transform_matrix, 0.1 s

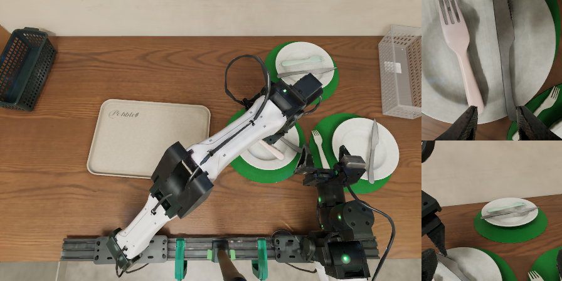R 242 -253 202, 100 -4 -6, -5 -99 -9, 92. L 323 -153 127, 16 -18 -97, 63 -74 24, 32. Camera 63 34 785, 33 -1 -95, 0 -100 1
right matrix: 0.060 -0.048 0.997 0.242 -0.095 -0.995 -0.042 -0.253 0.994 -0.092 -0.064 0.202; gripper: 0.092
left matrix: 0.761 0.630 0.158 0.323 0.649 -0.739 -0.182 -0.153 0.002 0.241 -0.971 0.127; gripper: 0.032

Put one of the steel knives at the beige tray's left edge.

left matrix: 0.705 0.708 0.029 0.327 0.687 -0.672 -0.275 -0.179 -0.175 0.214 -0.961 0.107; gripper: 0.029
